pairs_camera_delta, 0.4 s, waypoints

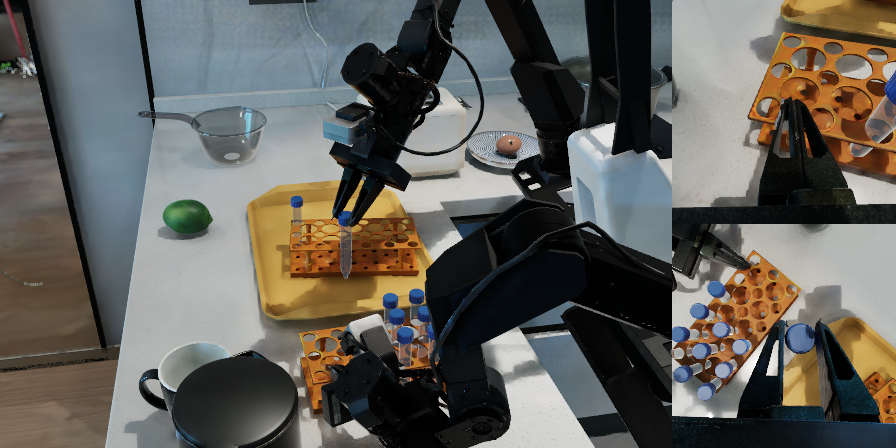R 15 -14 881, -43 90 -4, -76 -34 56, 20. L 1 185 842, -46 -17 87, 88 -21 42, 0. Camera 658, 0 -86 -51

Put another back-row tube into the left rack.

R: position x=+29 y=+56 z=-51 rotation rx=-0.3 ry=-0.8 rz=-0.5 grip=-11 | L: position x=+7 y=+14 z=+5 rotation rx=-0.7 ry=+0.7 rz=-2.7
